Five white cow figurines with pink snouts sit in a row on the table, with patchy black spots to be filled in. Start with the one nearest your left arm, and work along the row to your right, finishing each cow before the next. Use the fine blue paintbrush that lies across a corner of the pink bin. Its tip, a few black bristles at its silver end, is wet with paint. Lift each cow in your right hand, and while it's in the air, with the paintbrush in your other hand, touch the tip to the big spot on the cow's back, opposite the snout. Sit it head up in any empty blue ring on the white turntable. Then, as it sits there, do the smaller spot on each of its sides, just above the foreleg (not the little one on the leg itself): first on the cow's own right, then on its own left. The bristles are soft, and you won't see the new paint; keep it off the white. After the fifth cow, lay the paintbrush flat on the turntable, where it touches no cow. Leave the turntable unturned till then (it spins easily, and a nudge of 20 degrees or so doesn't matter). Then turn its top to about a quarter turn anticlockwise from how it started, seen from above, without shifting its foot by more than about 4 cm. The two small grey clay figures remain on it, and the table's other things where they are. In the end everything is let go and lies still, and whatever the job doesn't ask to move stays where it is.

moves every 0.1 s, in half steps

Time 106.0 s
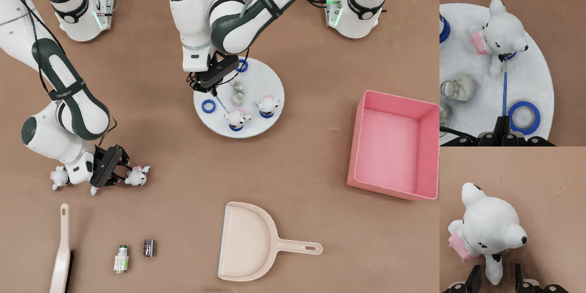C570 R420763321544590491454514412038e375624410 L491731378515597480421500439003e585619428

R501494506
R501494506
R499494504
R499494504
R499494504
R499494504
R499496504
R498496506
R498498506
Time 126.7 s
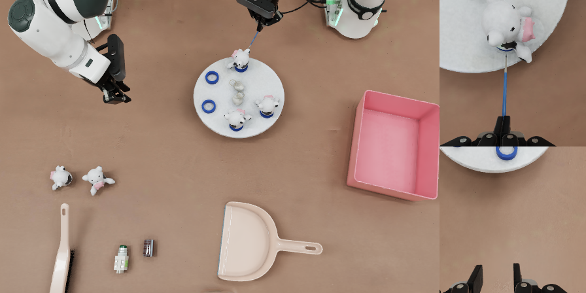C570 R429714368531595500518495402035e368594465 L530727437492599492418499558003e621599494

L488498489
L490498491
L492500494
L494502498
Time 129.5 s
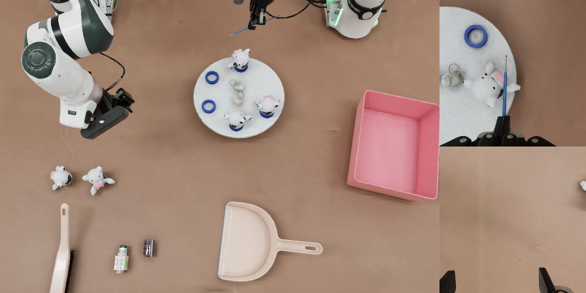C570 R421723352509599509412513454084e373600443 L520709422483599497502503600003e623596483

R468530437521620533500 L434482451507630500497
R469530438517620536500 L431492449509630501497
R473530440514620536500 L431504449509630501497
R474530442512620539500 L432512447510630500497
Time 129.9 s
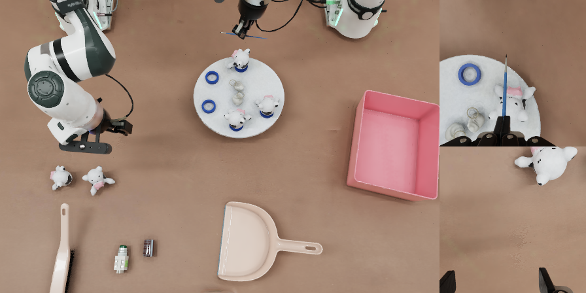C570 R416727343499599515401497516084e376605432 L512707412485599509562502578003e615596467

R473530440508620542500 L429524447510632500497
R474528439504618544500 L428534446510632500497
R472530438501618544500 L427546444510632500497
R472528438498616547500 L428554442513630499497
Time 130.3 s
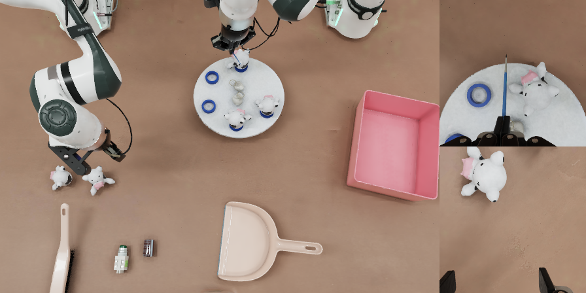C570 R412732335489597520433477570084e381613423 L504713402496598517597500523003e603602449

R472530438494616549500 L429564440513630499497
R472528435492616550500 L429570440514630497497
R473528436487614552500 L429568447512622496497
R472528435486614553500 L432564454512612496497
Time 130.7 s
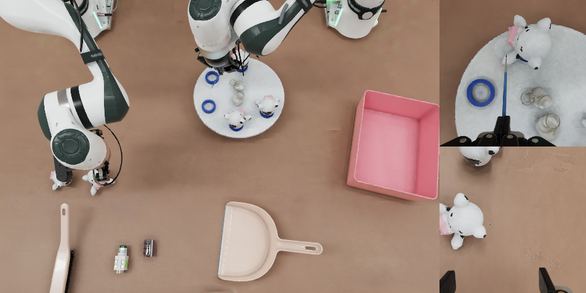C570 R407736327479594526492472596084e388623415 L496724391510598519592498460003e590614432

R472528435482612555500 L448548477511584498497
R473528433479610556500 L463530497508558498497
R475528433475608555500 L483512515506536499497
R479530435472604556500 L498496525504522498497e503506488
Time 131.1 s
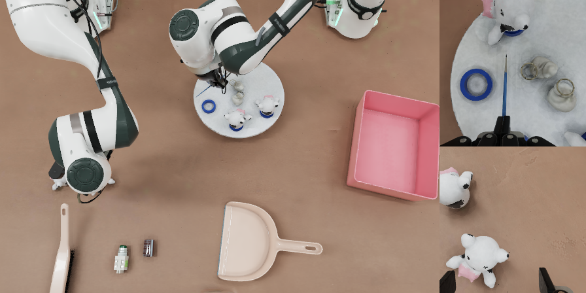C570 R402740318467589530552491585084e394637407 L491732387515597518578500437003e583623425

R488526446476586546500 L504486527504514498497e511498491
R494522455480570537500 L505484525504510498497
R501514469488544521500 L507488519504506498497
R505506482493526510500 L507494519504506498497
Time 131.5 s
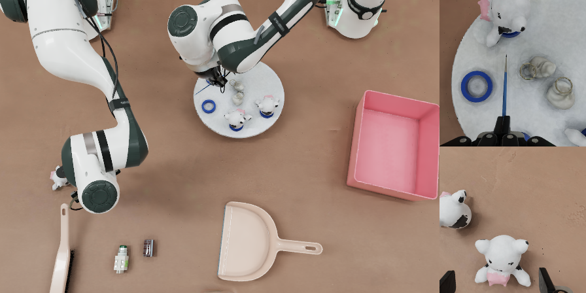C570 R400744312459585533576512564084e397652401 L491730387515597517576500435003e584624423

R507500490497514501500e507538493 L504496522504506498497
R507494497499510497500e507518497 L503496524504506498497e506502494
R503492499501506498500 L503496521504506498497e507502493
R505494503 L504498512
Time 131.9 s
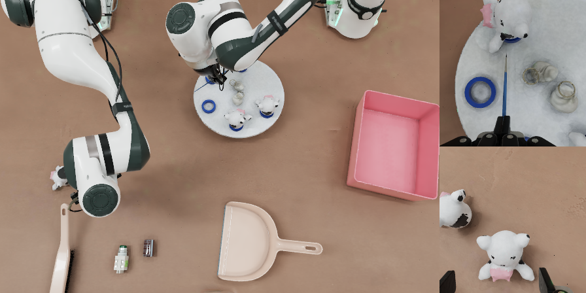C570 R400744311460585533579514560084e398656400 L491729390516597518574500433003e585624423

R505498503 L504500505
L503502499
hold
hold
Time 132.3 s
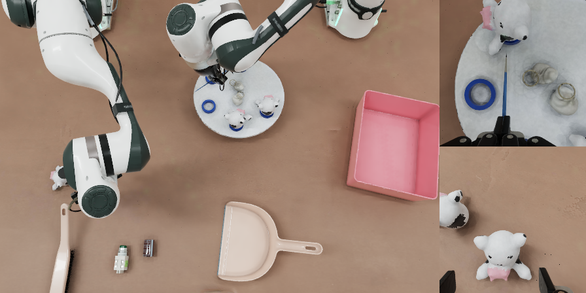C570 R401744311461585534580513559084e398657400 L491730390517597519574500433003e585624422

hold
hold
hold
hold
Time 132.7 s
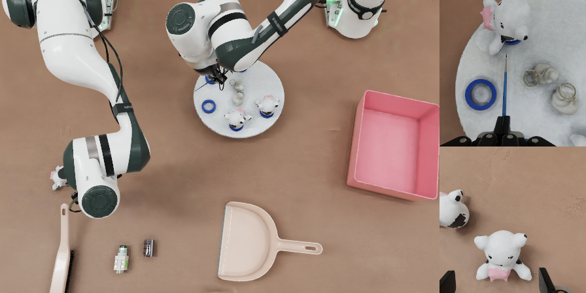C570 R400744311461585534579513560084e398657400 L491730390517597518574500433003e585624422

hold
L507502504
L512502508
L519506515
L526508522
L522504517e529480500
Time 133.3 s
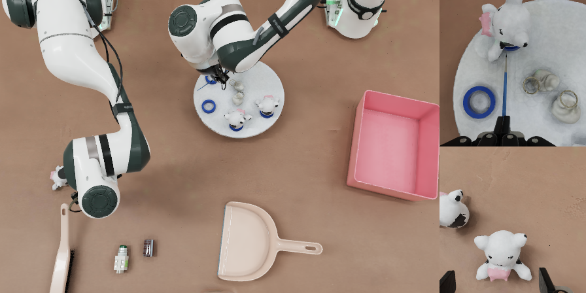C570 R400744311461585534579513560084e398657400 L493732392518596520574500433003e586624422

L518498512e528482497
L511492505
L506492499
L502494497
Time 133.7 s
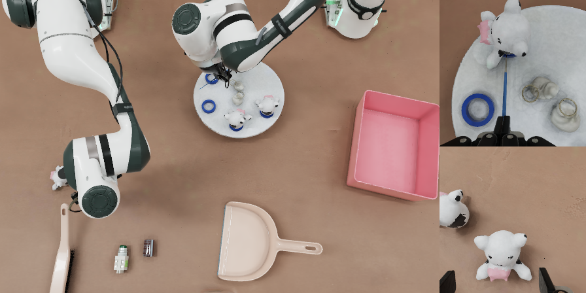C570 R400744311461585534579513560084e398657400 L495731394518596520574500433003e588623421

L501496498
L501496498
L504496498
L504496498
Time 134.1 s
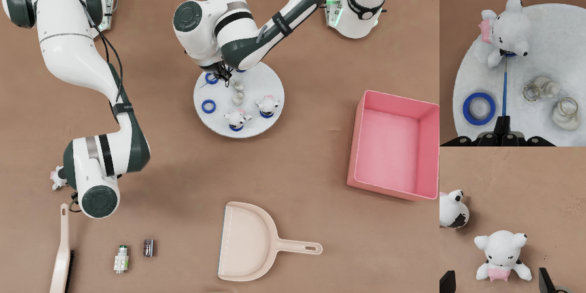C570 R400744311461585534579513560084e398657400 L495731394517597519574500433003e589622421

L504498498
L502500497
hold
L503504502
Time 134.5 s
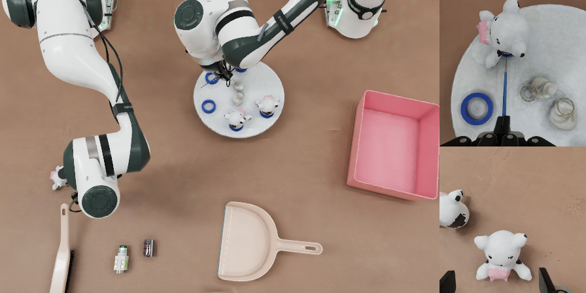C570 R400744311461585534579513560084e398657400 L495731393517597518574500433003e589621422

L504506508
L503506509
L504502508
L501498506
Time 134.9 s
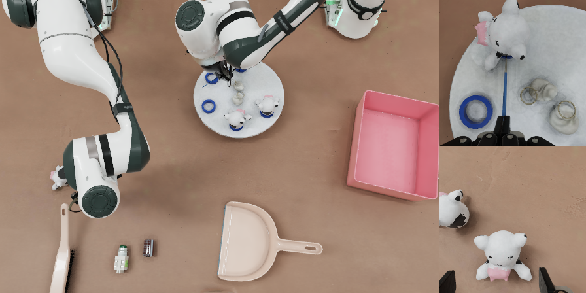C570 R400744311461585534579513560084e398657400 L496732394517597518574500433003e590621422

L501496503
L499496502
L498498503
L499498504
L499500504
L499500504
L498498503
L498498503
L498498503
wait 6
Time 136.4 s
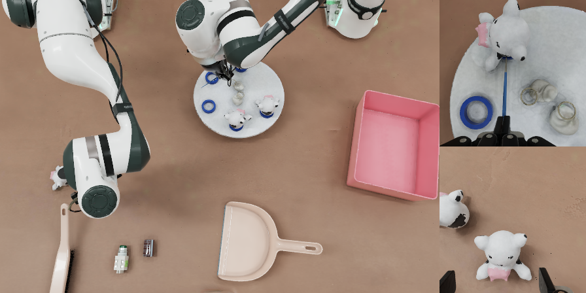C570 R401744311461585534579513560084e398657400 L496731394517597518574500433003e590621422

hold
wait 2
R495508504 L493496493
R493516507 L487492487
R479550520 L471478468
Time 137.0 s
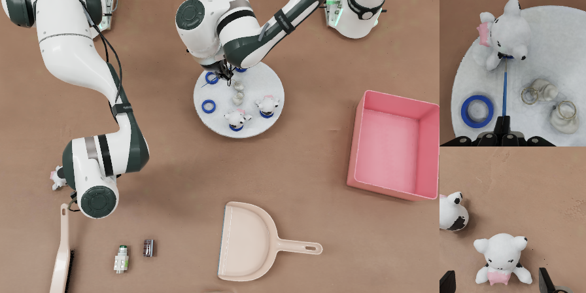C570 R399745312461585535579512559084e398656400 L496731394516597518574500433003e590621422

R468582529 L458464452
R463594538498500499500 L460442456
R462592542e538482526 L463428465e480534479
R476558532e536490525 L474412475502498497497e487524484
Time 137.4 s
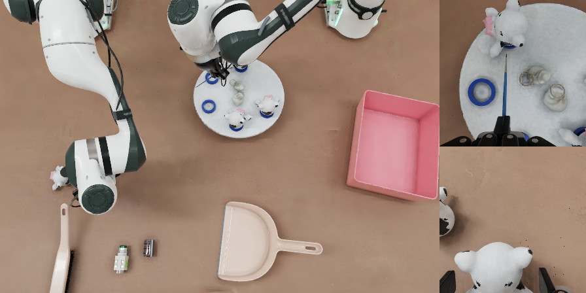C570 R394758318462585536580511559084e400654402 L492720389515597518575500434003e589622422

R487526515 L483400479502494497497
R499506502 L495408465502482497497
R504502493 L503420456502472497497
R504502491 L514452444503456495497
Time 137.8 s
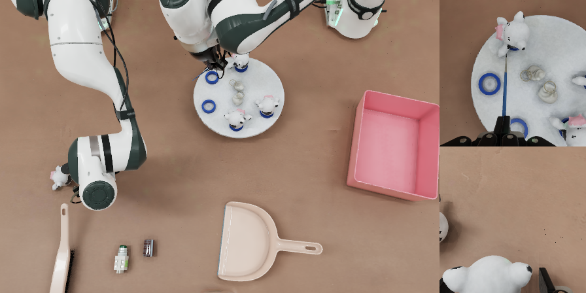C570 R393760320461585536580512559084e403653404 L491705386514597520581500442003e589621421

R502502489e520512509 L519476440506444494497
R503502492497498498460e522514510 L525498427508428496497
R500502493497498501460 L529510418511416495497
R501510496498498503460 L531514405511402498497
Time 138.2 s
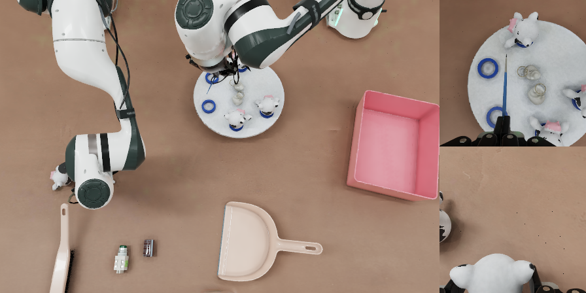C570 R393758319463586534580511559063e405653406 L495703376507596527597500476003e592622419

R502516497501498503460 L528516394510392500497
R499516497501500503460 L529516389512388501497
R498516496502500501460e514528500 L532516391512386501497
R498510496502500501460e515526503 L531518400509390501497
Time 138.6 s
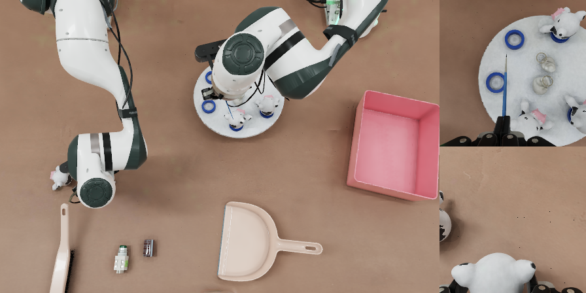C570 R393758319462586534580512559060e407653406 L499703359488594531594501534003e598622415

R498504496 L533518409507394500497
R499474497 L533516423507408500497
R501442498503498499490 L534512436506418499497
R513402506508484488490 L529510450503434499497
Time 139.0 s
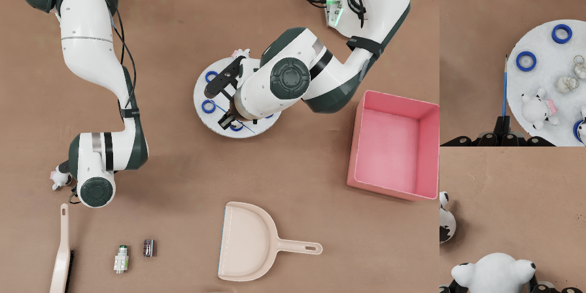C570 R393756318461586533579513561060e408653408 L503705345472593525567501574003e603620415

R529368515516470477490 L525510459503444499497
R555344532525440456490 L520510475501460498497
R573334549532414442490 L516510484501472498497
R583338566534394431490 L512508493501484498497
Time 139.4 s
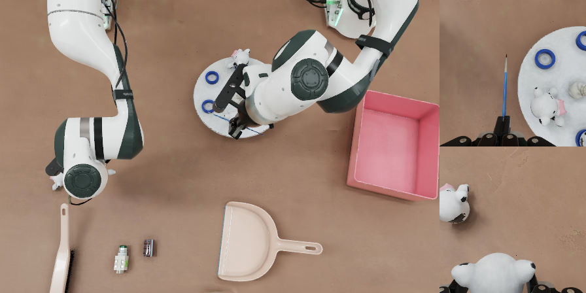C570 R401738318468590530555491583060e407642412 L505705340466592519550500587003e606618416

R590348578535382427490 L507508497499490497497
R592380582530374426490 L506508499
R589408579525370427490 L506508499
R588444574516366429490 L506508499
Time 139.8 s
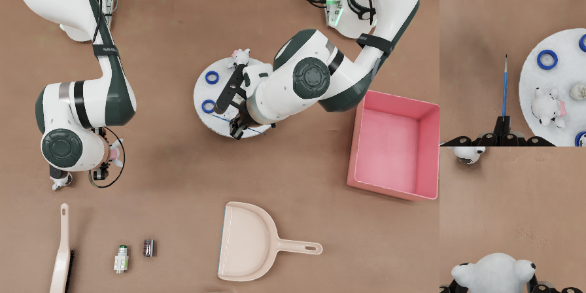C570 R416721327485595529485469594060e401625421 L505705340466592518547500588003e606617417

R585468567509366429490 L506508499
R583480563503364432490 L504508501
R585482560497366430490 L502506501
R588478559490366428490 Le502502497
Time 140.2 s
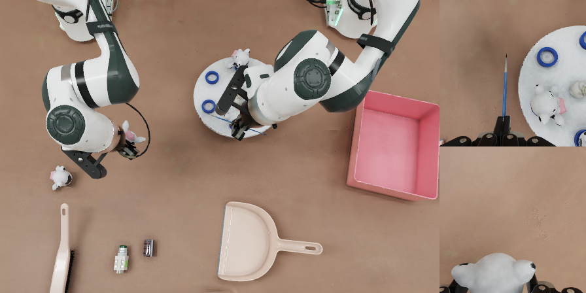C570 R429722335499597526419484556060e396616426 L506706340467592518547500588003e606617417

R592472560486366428490
R592468560479366431490
R592466560474368432490
R593466558468368433490
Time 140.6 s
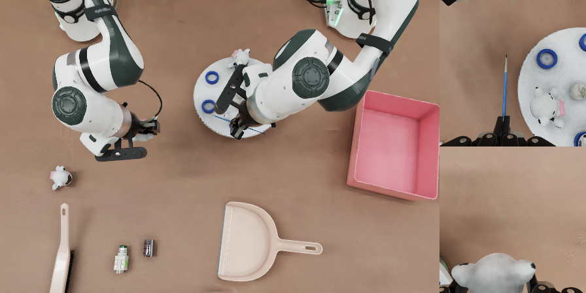C570 R444722343516596522403519488060e392611431 L505706340466592518547500588003e606617417

R593466558463368434490 L502500497
R588466555456374437490 L503502495
R562464540464408454490 L503502495
R564464541461408454490 L502504497
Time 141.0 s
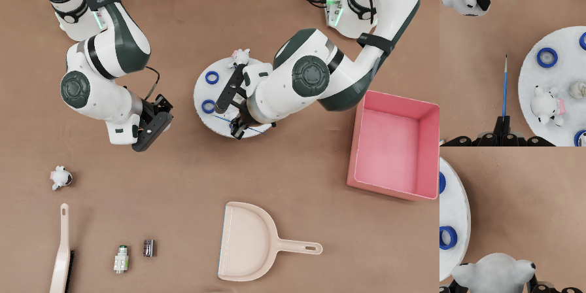C570 R456723350531593519436535431060e389608434 L506705340467593518547500588003e606617417

R567462540456406454490 L492508502
R556462531464424461490 L491508503
R561464534458418459490 L480510508
R556462531458426462490 L468516512
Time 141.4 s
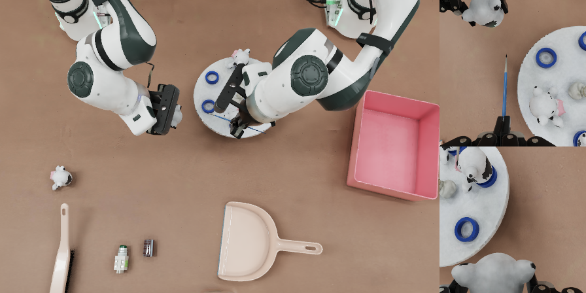C570 R466723355541590517479527406060e388606436 L505706341467593518547500588003e606617417

R555462530457430464490 L456522519
R537462520471454475490 L458522515
R521460512482472483490 L463520511
R511458505491488489490 L476514503
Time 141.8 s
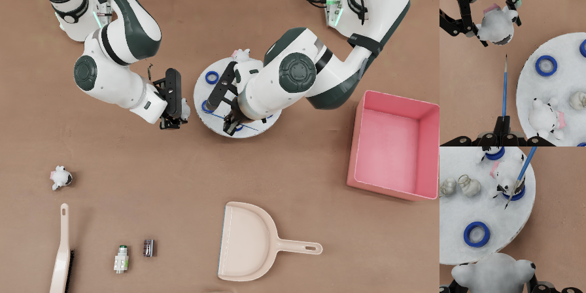C570 R471723358546587515505514401060e388606437 L501708344467593518547500588003e605618417

R507458500494494491490 L485508497
R507460500497498493490 L490506493
R507462500497498493490 L492504494
R506466502499500494490 L492504494
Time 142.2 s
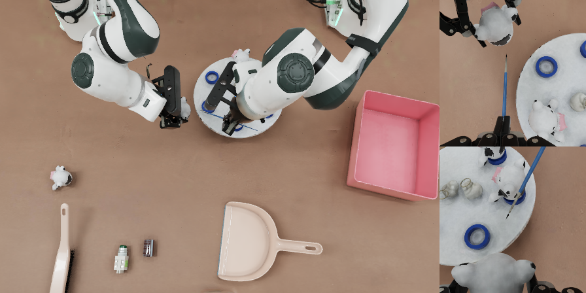C570 R471720358548587514507512401060e387605438 L501709344467593518547500588003e604618416

R503476502 L492504494
R499488504 L492504494
R499500504 L492504494
R499506504 L492502494
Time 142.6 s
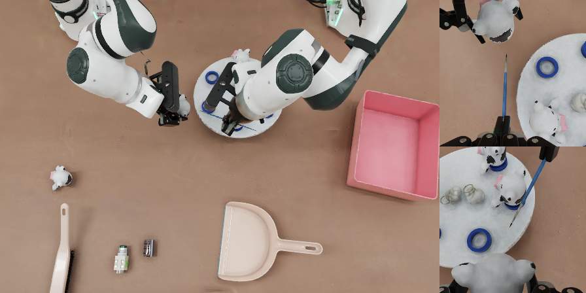C570 R471717358549586514507512401060e385604439 L500709344467593518547500588003e604619416

R502506501 L494500494
R503504499 L496498495
R502502497
R502502497
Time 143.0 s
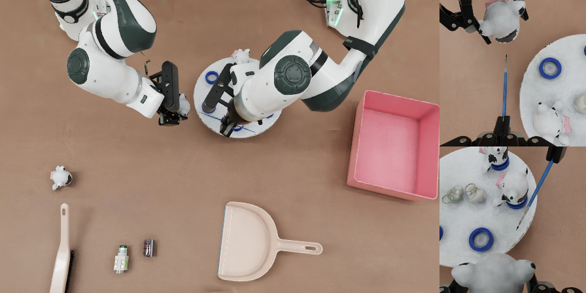C570 R471718359549586514507512401060e385604439 L499709343467593517547500588003e603619416

R503502495 L503498502
R503502495 L503500502
R503502495 L504500505
R503502495 L504500505
R503502495 L504500505
R503502495 L503500502
R503502495
R503502495
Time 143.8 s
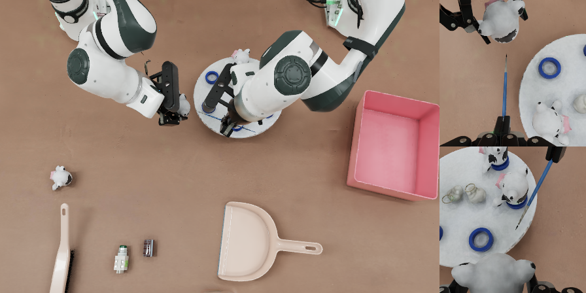C570 R471718359549586514507512401060e385604439 L499709343467593518547500588003e603619416

R502502497
hold
hold
hold
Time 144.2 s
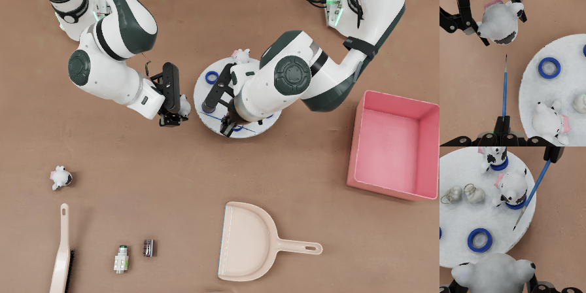C570 R472718358549586514507513401060e386604439 L499709343467593518547500588003e603619416

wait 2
L495502504
L488508507
L475516512
L462526518
L464526514
L469522506
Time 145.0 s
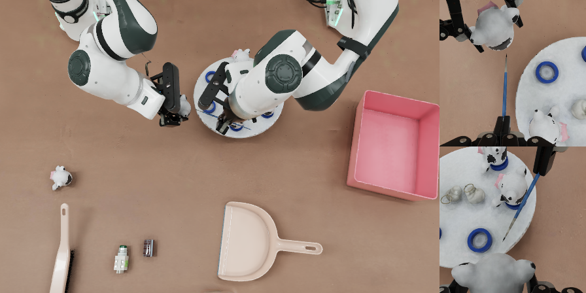C570 R472718358549586514507513401060e386604439 L497711346468593519548498588003e602620415

L478514497
L485508490
L488504489
L488504489
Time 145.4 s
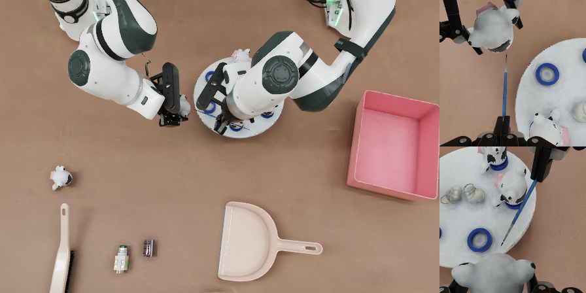C570 R471718358549586514507513401060e386604439 L496712346468593519548498588003e601621415

L487504491
L489504495
L491504496
L494502498
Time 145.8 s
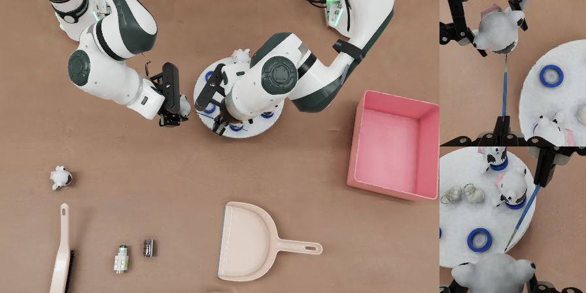C570 R471718358549586514507513401060e386604439 L494713346467593518547500588003e601621415

hold
hold
L496500502
L494502506
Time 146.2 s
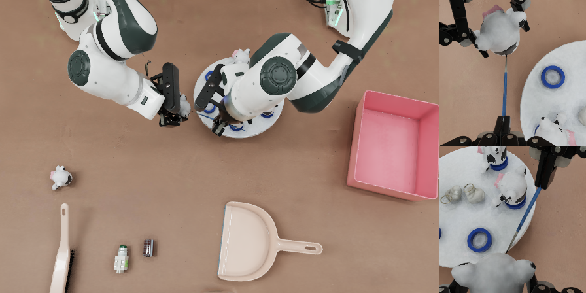C570 R471718358549586514507513401060e386604439 L494713346467593518547500588003e601621415

L493502507
L494502506
hold
hold
